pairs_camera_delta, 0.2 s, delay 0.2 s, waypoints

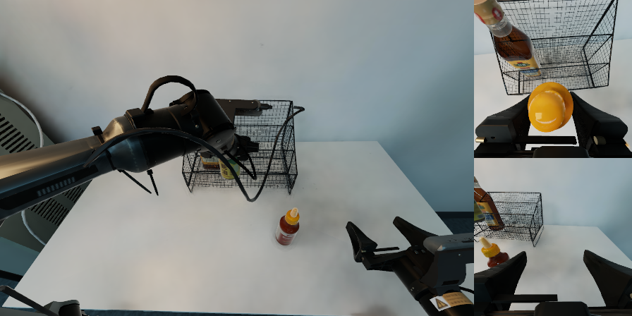R 299 146 392, -8 -50 86, 100 -9 4, 100. L -20 -18 456, 10 13 99, 99 9 -11, 54. Camera 555, -2 -69 -72

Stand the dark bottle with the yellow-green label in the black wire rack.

L: position x=+1 y=-40 z=+20 rotation rx=+0.6 ry=+0.1 rz=+0.7 grip=-40
